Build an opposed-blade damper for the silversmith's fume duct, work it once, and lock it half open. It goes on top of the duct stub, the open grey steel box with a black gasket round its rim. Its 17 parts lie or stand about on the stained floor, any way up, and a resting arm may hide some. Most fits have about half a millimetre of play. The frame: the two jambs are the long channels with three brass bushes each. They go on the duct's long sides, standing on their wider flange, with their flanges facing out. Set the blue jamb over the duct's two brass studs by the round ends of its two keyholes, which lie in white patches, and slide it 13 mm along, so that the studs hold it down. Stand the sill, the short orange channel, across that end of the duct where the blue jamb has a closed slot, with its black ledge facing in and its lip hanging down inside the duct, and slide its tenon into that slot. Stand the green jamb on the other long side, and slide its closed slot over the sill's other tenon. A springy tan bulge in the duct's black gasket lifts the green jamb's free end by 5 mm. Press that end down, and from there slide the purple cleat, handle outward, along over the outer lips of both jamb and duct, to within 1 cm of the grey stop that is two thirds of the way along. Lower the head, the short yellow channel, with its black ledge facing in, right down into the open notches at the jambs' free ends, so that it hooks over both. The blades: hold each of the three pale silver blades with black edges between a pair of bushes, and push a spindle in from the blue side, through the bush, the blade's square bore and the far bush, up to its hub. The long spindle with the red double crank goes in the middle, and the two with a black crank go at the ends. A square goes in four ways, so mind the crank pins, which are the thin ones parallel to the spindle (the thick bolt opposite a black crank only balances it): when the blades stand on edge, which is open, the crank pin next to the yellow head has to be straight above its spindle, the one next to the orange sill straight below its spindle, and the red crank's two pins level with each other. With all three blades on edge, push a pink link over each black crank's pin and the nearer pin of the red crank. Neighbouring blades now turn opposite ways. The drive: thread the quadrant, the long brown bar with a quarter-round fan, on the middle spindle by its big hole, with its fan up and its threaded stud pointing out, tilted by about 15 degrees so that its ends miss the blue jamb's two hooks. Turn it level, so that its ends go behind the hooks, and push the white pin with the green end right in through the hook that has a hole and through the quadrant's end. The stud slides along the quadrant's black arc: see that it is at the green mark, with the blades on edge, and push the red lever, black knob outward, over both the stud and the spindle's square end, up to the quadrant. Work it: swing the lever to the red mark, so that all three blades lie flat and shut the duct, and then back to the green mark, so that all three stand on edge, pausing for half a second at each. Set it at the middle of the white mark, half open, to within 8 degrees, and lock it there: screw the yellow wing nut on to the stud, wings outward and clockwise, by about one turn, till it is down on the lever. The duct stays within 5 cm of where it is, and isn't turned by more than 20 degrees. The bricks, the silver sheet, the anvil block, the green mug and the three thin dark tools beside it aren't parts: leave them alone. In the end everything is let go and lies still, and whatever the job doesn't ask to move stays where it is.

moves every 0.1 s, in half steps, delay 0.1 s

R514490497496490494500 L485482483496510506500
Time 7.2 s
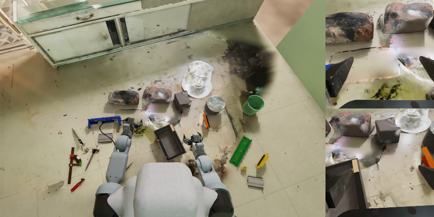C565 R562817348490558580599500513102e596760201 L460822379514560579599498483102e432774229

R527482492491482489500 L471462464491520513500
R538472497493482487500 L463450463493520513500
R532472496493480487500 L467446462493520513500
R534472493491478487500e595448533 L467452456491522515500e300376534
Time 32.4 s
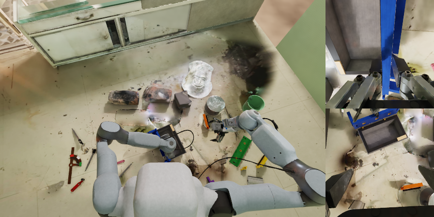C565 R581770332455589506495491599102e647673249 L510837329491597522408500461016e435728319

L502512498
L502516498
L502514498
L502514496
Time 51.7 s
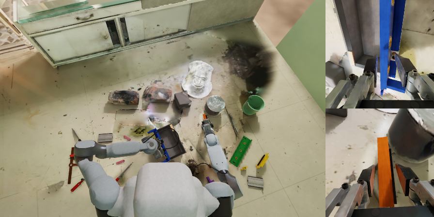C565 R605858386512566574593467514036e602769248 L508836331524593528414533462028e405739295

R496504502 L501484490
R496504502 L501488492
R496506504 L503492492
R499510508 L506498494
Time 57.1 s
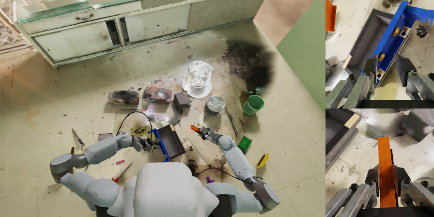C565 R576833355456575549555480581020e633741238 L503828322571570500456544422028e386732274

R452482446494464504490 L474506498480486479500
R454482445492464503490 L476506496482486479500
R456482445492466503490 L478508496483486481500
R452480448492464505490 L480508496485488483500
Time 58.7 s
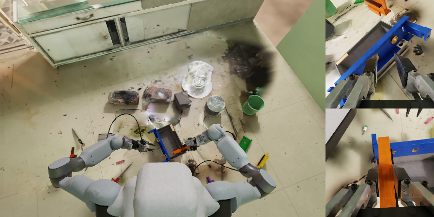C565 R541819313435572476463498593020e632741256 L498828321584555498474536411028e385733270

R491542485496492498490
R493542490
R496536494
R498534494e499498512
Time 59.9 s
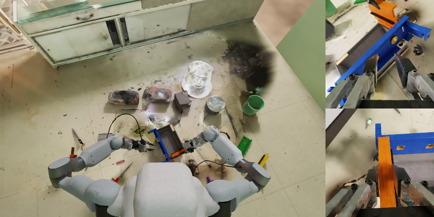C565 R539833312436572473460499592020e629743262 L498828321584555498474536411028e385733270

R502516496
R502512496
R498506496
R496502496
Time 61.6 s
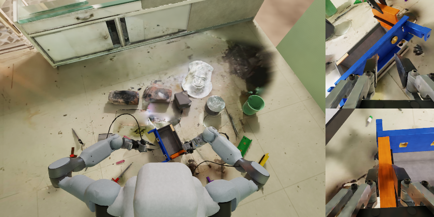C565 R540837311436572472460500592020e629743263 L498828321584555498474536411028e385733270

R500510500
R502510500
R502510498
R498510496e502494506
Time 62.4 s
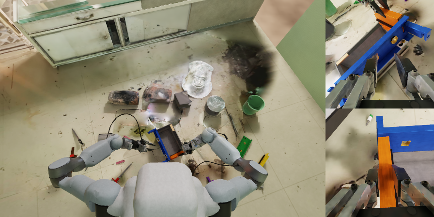C565 R539840310436571472459500591020e628743264 L498828321584555498474536411028e385733270

R504500502
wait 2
R498500498
R494500496
R490500495
R487500493
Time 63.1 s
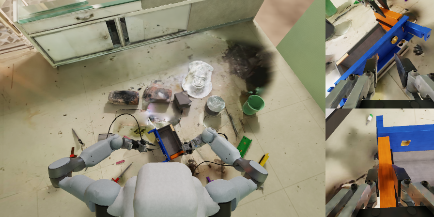C565 R539840310436572472460500591020e628743264 L498828321584555498474536411028e385733270

R485500491
R483500491
R487500493
R492500495
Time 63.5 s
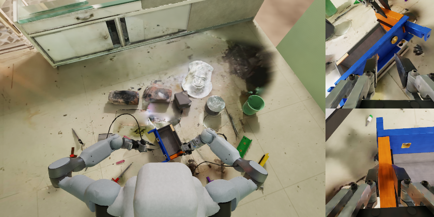C565 R537840309436572472460500592020e628744264 L498828321584555498474536411028e385733270

R494500496
R494500496
R494500496
R496500496
R496500496
R500500500
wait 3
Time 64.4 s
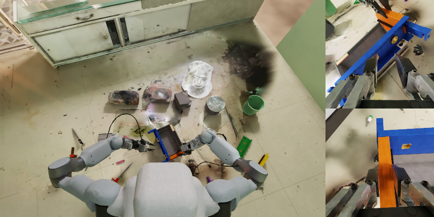C565 R537840309436572472460500591020e628744264 L498828321584555498474536411028e384733269

hold
R500500500500500500540 L496488506513502493540
R500500500500500500540 L493476515529506488540
R500500500500500500540 L489474515533506487540
R500500500500500500539 L493470515533506485528
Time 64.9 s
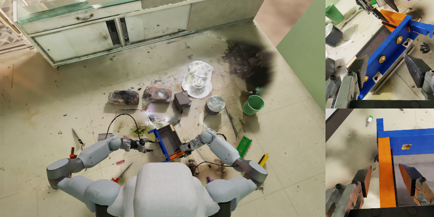C565 R537840309436571472459500591059e628744264 L497824323587549504474552419069e383732267

R506494504500500500526 L493470515533506485517
R510488505500500500515 L489472517531504488507
R525476512 L489472517531504488500
R534466519 L489472517533506485500
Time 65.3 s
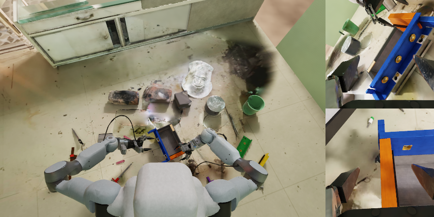C565 R538838309436571471459500591085e629742264 L496817327592538511477573436085e382732264

R544462525504500498500 L489474517533506485500
R548462524 L491474519533504485500
R562478517507498491500 L493472517531506486500e503500512
R571498513511496487500 L491472517531506486500e504498520
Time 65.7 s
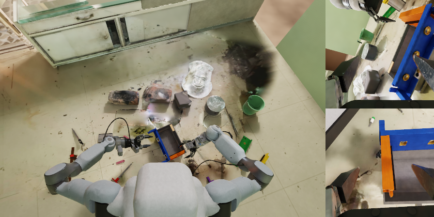C565 R548832312438573472458499591085e633737263 L494811330596525514483588456085e383733263

R575504508511494487500 L491474519533506487500
R573504510511494487500e524462496 L493476519533506487500
R575504512511494485500e522460496 L493474519533506485500
R575506506511492485500 L490474521533504485500e510502529
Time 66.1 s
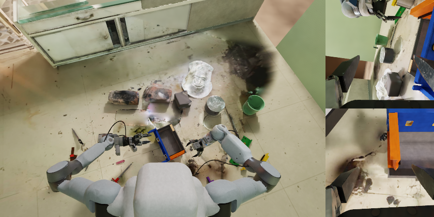C565 R562833314446581475454497589085e637731261 L492805334598512514491598481085e384734266

R573506504511494487500 L489474519531504488500e511498535
R573506506511494487500 L491476515531506490500
R575506504509494487500 L497486510519504492500
R573506506509494487500 L498500504
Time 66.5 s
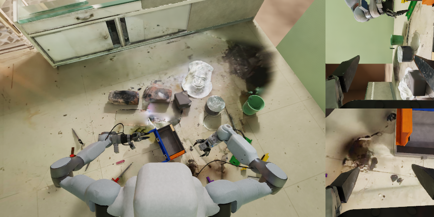C565 R577834315455587478449495586085e640725259 L491800337599501512499600501085e386734271

R575506506511494485500 Le501490516
R575506506511494485500 Le500488520
R572506502511494487500
R573506504511494487500
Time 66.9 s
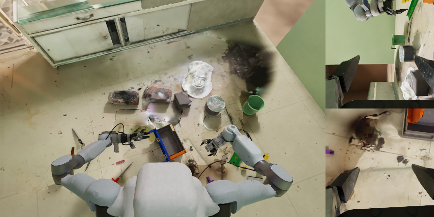C565 R591836316465592484444493583085e643720256 L491800337599501512499600501085e386734273

R574506502509494487500
R573506504509494487500
R577506504509494487500 Le499486518
R576506502511494487500 Le500486520
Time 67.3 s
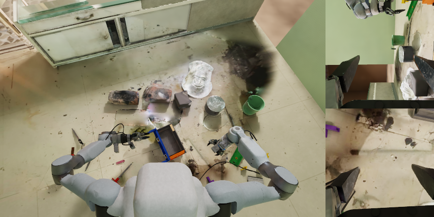C565 R605837317474596488439493579085e645716253 L491800337599501512499600501085e386733273

R578508502511494485500
R576508500509494485500
R572508502509494487500
R576510502509494487500
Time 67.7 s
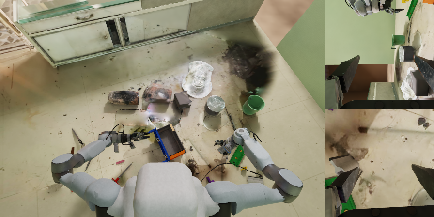C565 R620838318483598495435493575085e646712251 L491800337599501512499600501085e386732275

R576514502509494487500
R574516502509496487500 Le501488516
R572520500509496487500 Le501486518
R574524500509494487500
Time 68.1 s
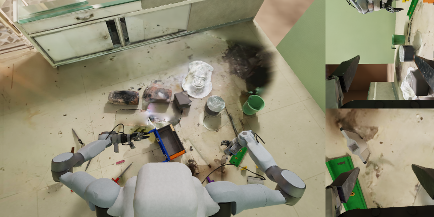C565 R634842319492600501431493572085e647710249 L491800337599501512499600501085e386731276

R572528498509494487500
R572530498509496487500
R570532499507496487500
R568534501507496487500
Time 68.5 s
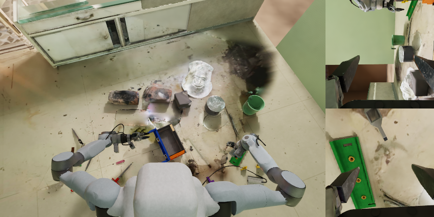C565 R648847320500600508427495568085e647711249 L491800337599501512499600501085e386730277

R564534503509496489500 Le501490514
R564532499507496489500 Le503490516
R558528498507496489500
R550524500507496491500
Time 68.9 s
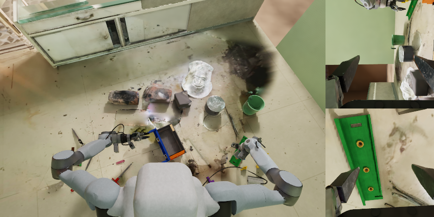C565 R659854321507599514424496565085e646714249 L491800337599501512499600501085e386729278

R544522499505498492500
R542520501503498492500
R534518501504498494500
R532514502504498496500
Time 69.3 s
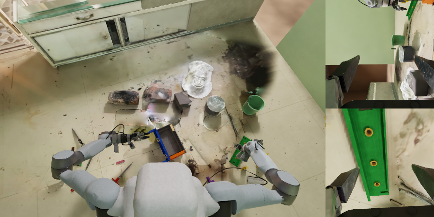C565 R667858321512598517423498563085e645716250 L491800337599501512499600501085e386729279

R522508498 Le503492514
R520508498502498496500 Le503490514
R518508501
R512506499502500498500
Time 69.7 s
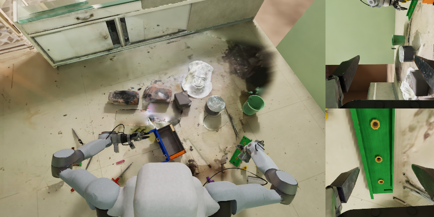C565 R671859321514597519422499562085e645717250 L491800337599501512499600501085e387728280

R514504499502500498500
R514506501504498498500
R514506501
R512506497
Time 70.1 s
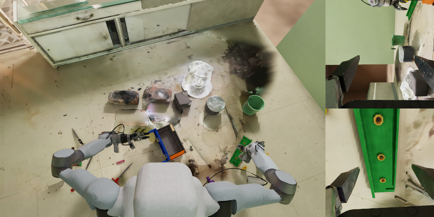C565 R673860322515597521421499562085e644718250 L491800337599501512499600501085e387728280

R514506499502498496500
R512504499 Le503492512
R504502500 Le503492512
hold
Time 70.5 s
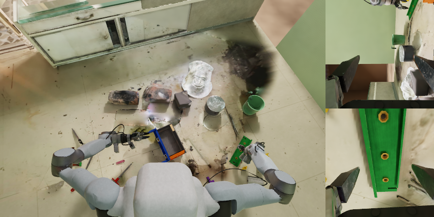C565 R674861321516596521421500561085e644719250 L491800337599501512499600501085e387727281

hold
hold
hold
hold
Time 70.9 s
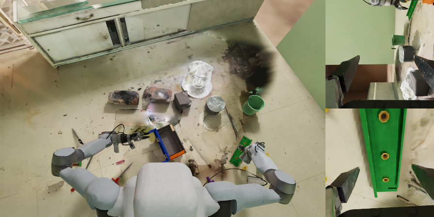C565 R675861321516596521421500561085e644719250 L491800337599501512499600501085e387727282

hold
hold
hold
R500514502
R502528504
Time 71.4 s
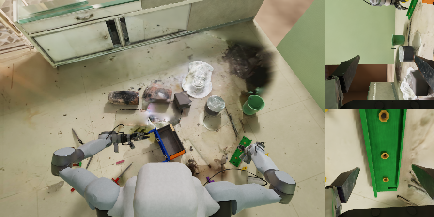C565 R675862322516596522421500561085e644720251 L491800337599501512499600501085e387726282

R502534504
R506530504
R506526504
R506524502
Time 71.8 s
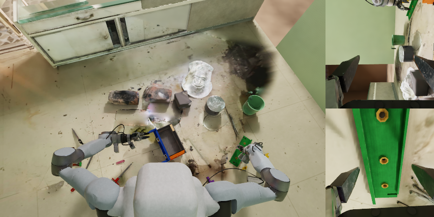C565 R675868323516596522421499561085e641725253 L491800337599501512499600501085e387727282

R504512500
R506510500
R504512502
R502512502
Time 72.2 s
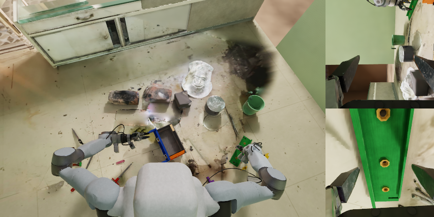C565 R675871323516596522421500561085e640728255 L491800337599501512499600501085e387727282

R502510500
R504510502
R504512502
R504514502
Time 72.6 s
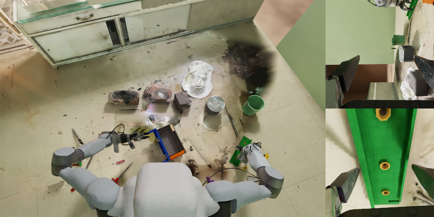C565 R676873324516596522421499561085e639730256 L491800337599501512499600501085e387727282

R504508500
hold
hold
hold
